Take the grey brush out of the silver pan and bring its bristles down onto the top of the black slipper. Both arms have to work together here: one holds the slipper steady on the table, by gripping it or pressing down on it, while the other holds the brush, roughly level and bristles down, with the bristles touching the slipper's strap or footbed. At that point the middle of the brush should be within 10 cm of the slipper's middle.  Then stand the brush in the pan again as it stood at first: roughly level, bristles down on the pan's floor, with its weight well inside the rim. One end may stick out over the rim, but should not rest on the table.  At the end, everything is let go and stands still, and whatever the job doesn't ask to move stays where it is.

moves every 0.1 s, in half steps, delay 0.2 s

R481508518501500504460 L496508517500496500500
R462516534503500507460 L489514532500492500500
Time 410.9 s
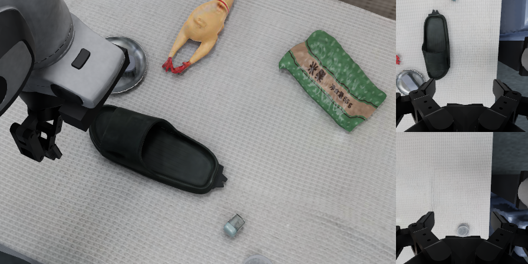C565 R573645265501600498457498410085e521559161 L461646321499600500457499410085e409560216

R428532564508500514460 L479528562500486500500
R403546587510500520460 L470542584498482501500
R386560604509500524460 L463552604497478503500
R378568611508500527460 L463558615495476504500
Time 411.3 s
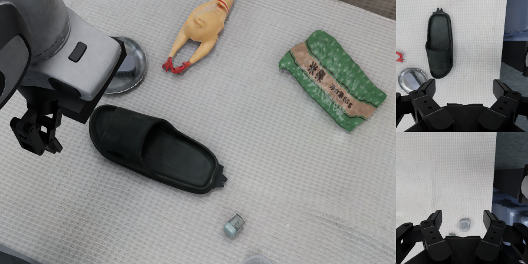C565 R567646270497600501458500409058e522558162 L460647325501600501460502408085e410558218

R377572614508502527460 L463562621495474504500
R375570616508502527466 L464562623495474504500
R376566618508502527475 L464564623495474504500
R377564620506502528485 L464566623495474504500
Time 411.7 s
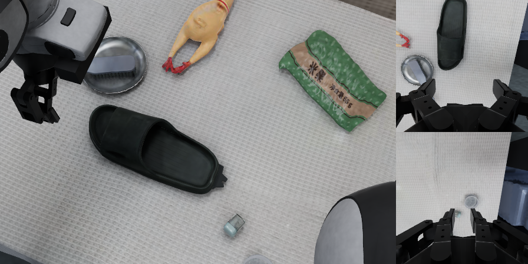C565 R549654286485599508459501409020e529554171 L454653340502600502470502405085e416554231

R378564622506502528494 L465570621495472504500
R379568626508500527500 L467572620495472504500
R381576625508498527500 L468578617495472504500
R383584624511496528500 L469582615497474503500
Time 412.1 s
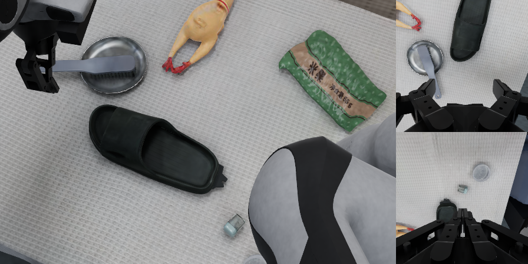C565 R530662302472595513458500409001e533552187 L449661356501600502482502402085e422551248

R386596621511496528499 L472590611496474501500
R391606619510496526499 L474596606496472501500
R399622611510498526499 L478604598496472500500
R406634607511498524499 L479612591496472500500
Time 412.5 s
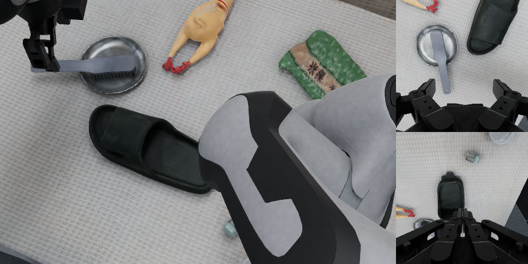C565 R512672318458589519459500409001e534553208 L444671371500600502494502400085e427553266

R424644591508498516499 L484614577497480499500
R440648579505498509499 L486614565497486499500
R461632560 L493600548497492499500
R472614545 L496586534
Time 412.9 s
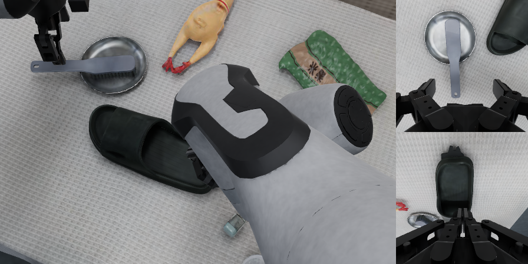C565 R498689330449583522460500408001e533560230 L440686382500600501504501400085e431559282

R485584534 L500564523
R490560525 L502546516
R495534519 L503528514
R495518515 L504518511
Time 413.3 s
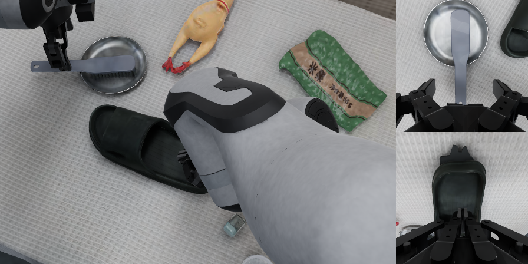C565 R495705334448583521461499408001e533569244 L439697386499600500507500400085e433564292

R496510512 L504512509
R497506510 L503510507
R498508507 L502512506
R498508505 L502512506
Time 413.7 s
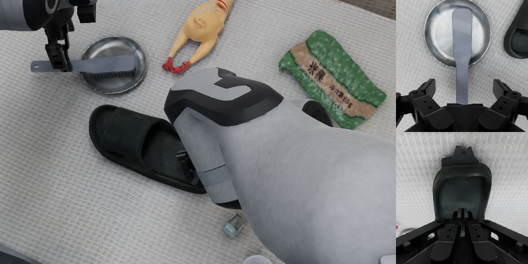C565 R494707336448582522461499408001e533572247 L439698387499600500507500400085e433565293

R500508504 L501512504
R499508503 L501510504
R501506504 L501506504
hold
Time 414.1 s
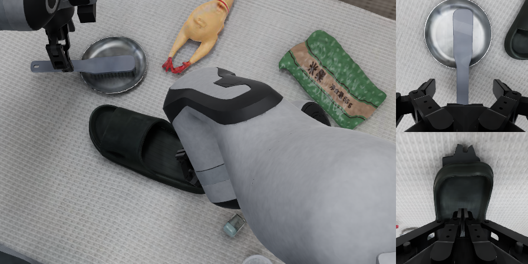C565 R494708336448582523460500408001e533572247 L439699387500600500508500400085e433565294

hold
hold
hold
R497498499
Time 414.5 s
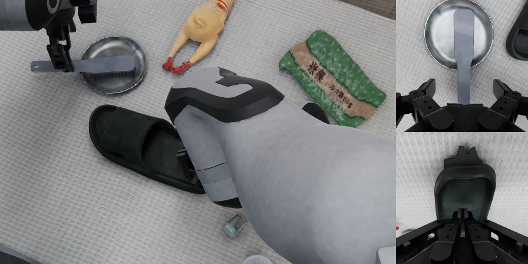C565 R494709337448582523460500408001e533573248 L440700388500600500507500400085e433566295

R499498496
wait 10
L497520497
L492542497
L489564498
L487580501
L490576502
L493564505
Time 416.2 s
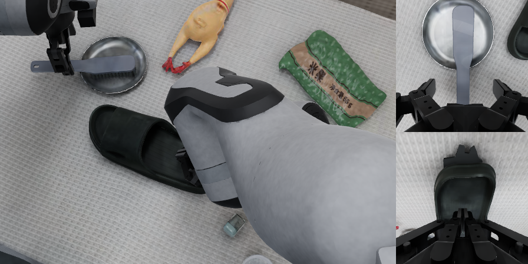C565 R494709336448582523460500408001e533573248 L439704387500600500507500400085e433567296

L498542507
L501524508
L502512512
L502506512
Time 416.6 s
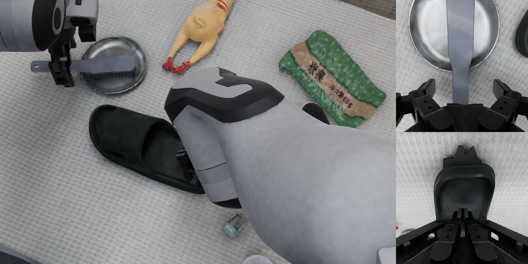C565 R494708336448582523460500408001e533573248 L437712386500600499507499400085e434571301

L502506512
L502506510
L501508508
L500508506
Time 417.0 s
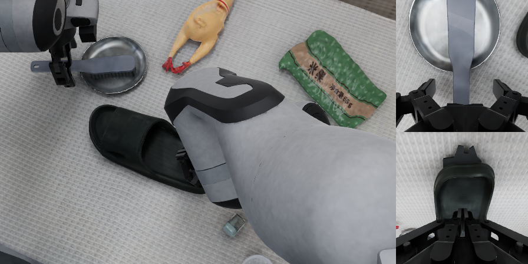C565 R494708336448582523460500408001e533572248 L437712386500600499507499400085e434571301

L500508504
L501504504
hold
hold
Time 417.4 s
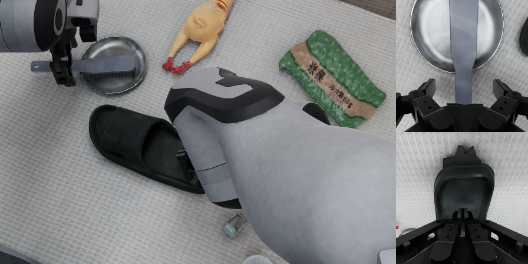C565 R494708336448582523460500408001e533572248 L437713387500600500507500400085e434572302

hold
hold
hold
hold
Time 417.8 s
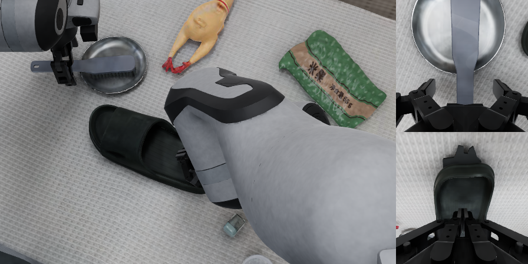C565 R494708336448582523460500408001e533572248 L438713388500600500507500400085e434572302

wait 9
R498510505 L499498498500498500460
R499520509 L499498498500498500460
R498526511 L499500498500498500460
R497532514 L499500496500500500460
R497530514 L499500496500500500460
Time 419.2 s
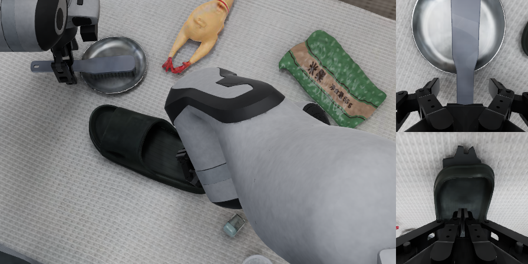C565 R494709336448582523460500408001e533572248 L438713388500600500507500400069e434572302

R498524516 L499500496500500500460
R498518518 L499500496500500500460
R500514517 L499500496500500500462
R499512515 L499500498500500500470
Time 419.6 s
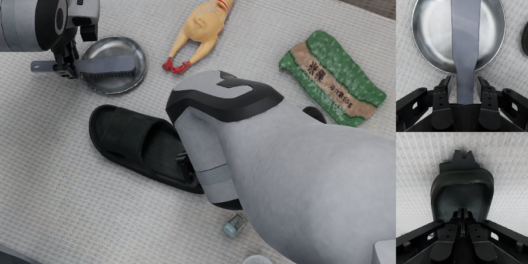C565 R494711336447582522460499408001e533574249 L438713388500600500507500400034e434572302

R501512513 L499500498501500502475
R498512507 L499488498501500502475
R499510503 L499476498501500502475
R500508500 L499448498
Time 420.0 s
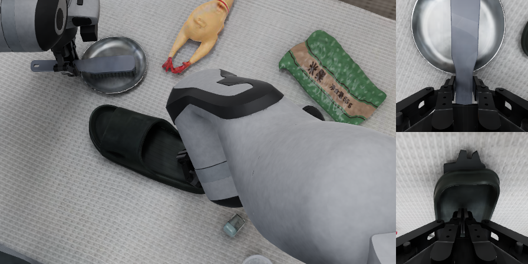C565 R494712337448582523460500408001e533575250 L438713388500600500507500400025e434572302

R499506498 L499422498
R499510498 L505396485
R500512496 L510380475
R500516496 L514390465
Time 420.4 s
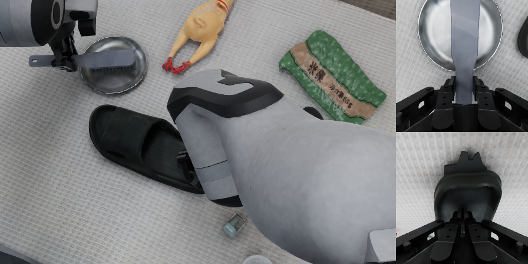C565 R494713337448582523460500408001e533575251 L438708388501600501507501400025e433569299

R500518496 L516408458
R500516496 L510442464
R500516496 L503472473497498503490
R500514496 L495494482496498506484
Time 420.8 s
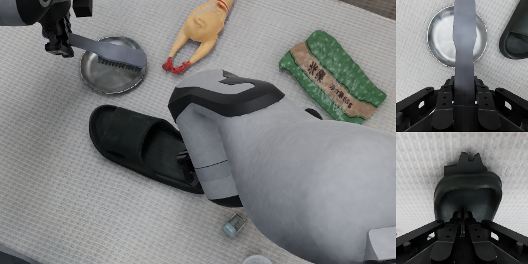C565 R494713337447582523460500408001e533576251 L440692385502600502507501400020e432562289

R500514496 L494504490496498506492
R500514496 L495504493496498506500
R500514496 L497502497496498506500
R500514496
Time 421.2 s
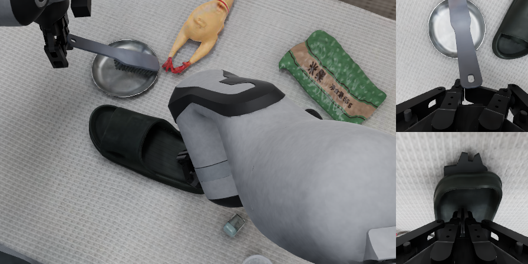C565 R494714337447582523460501408001e533576251 L441690383502600501507501400000e431560285

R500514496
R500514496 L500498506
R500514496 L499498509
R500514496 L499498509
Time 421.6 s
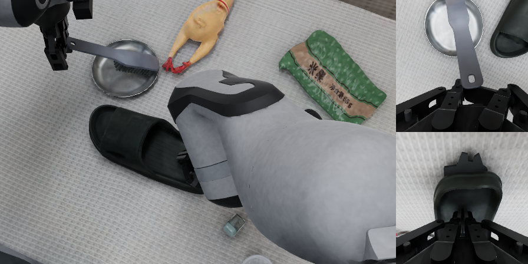C565 R494714337448582523460501408001e533576251 L440690382500600500507500400000e432560285

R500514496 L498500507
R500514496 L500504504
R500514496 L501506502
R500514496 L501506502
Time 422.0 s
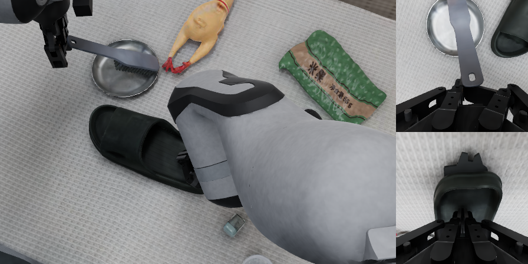C565 R494714337448582523460501408001e533576251 L440689382500600500508500400000e432560285

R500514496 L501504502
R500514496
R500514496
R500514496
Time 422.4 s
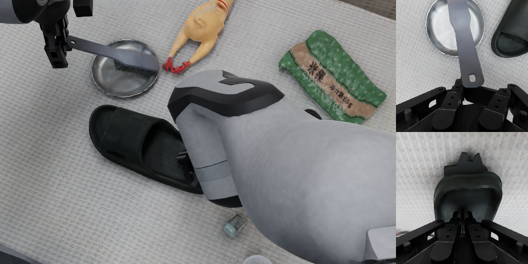C565 R494714337448582523460501408001e533576251 L440690383499600499508499400000e432560286

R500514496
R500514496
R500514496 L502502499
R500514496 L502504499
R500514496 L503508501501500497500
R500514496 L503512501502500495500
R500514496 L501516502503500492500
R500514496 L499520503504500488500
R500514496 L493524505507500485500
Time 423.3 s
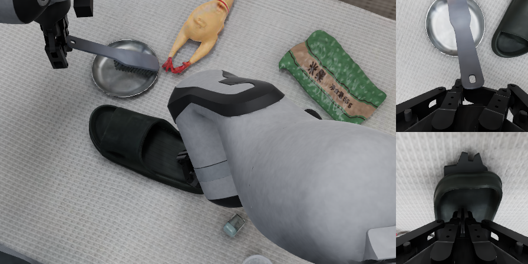C565 R494714337448582523460501408001e533576251 L440691383500600499508499400000e432561287

R500514496 L488526502508502482500
R500514496 L485528499509502479500
R500514496 L483528496509504479500
R500514496 L483528494509504479500
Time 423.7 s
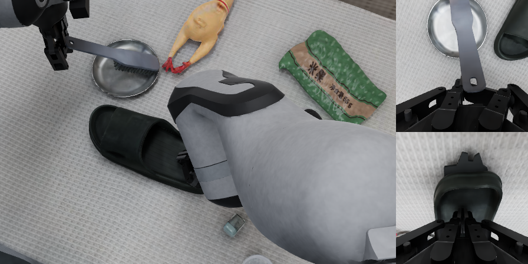C565 R494714337448582523460501408001e533576251 L440693383505600500509500400000e431562288

R500514496 L485528493509504479500
R500514496 L486526492509502479500
R500514496 L486524492510502481500
R500514496 L486522492509502486500
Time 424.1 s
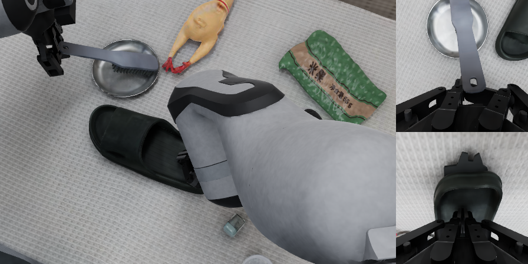C565 R494714337448582523460501408001e533576251 L437697383515599502509501400000e429562290

R500514496 L488518492508502488500
R500514496 L491514493509502490500
R500514496 L493510492508502493500
R500514496 L493508494507502495500
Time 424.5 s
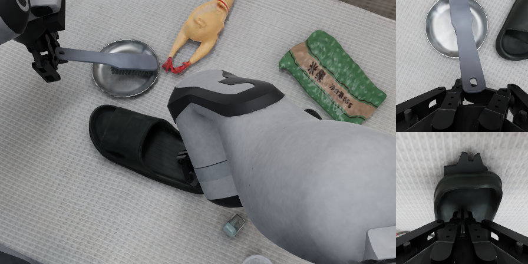C565 R494714337448582523460501408001e533576251 L436700382522598503509501400000e427563291

R500514496 L496506495507502495500
R500514496 L497504497507502497500
R500514496 L497502497506502498500
R500514496 L494502496506502498500
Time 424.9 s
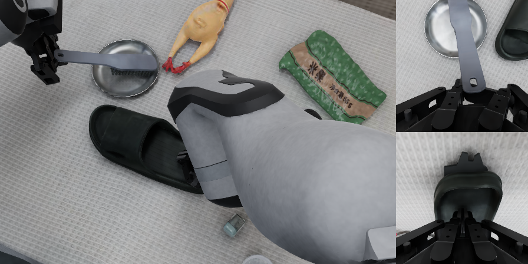C565 R494714337448582523460501408001e533576251 L436701382524597504509502400000e427563292

R500514496 L494502496506502498500
R500514496 L494502496
R500514496 L496502495
R500514496
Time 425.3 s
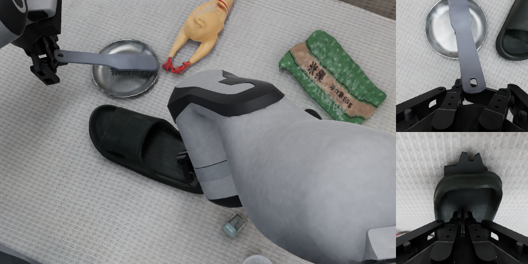C565 R494714337448582523460501408001e533576251 L436701382525597505508503400000e426563292

R500514496
R500514496 L502494499
R500514496 L502494499
R500514496 L500494500
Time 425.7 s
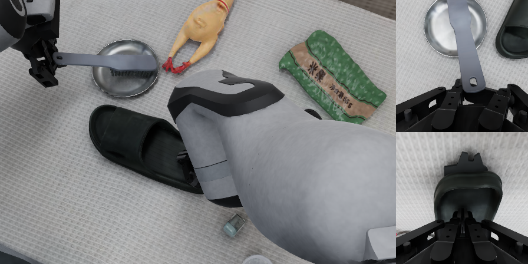C565 R494714337448582523460501408001e533576251 L435702381525597506508504400000e426563292

R500514496 L500494500
R500514496 L500496500
R500514496
R500514496
R500514496
R500514496
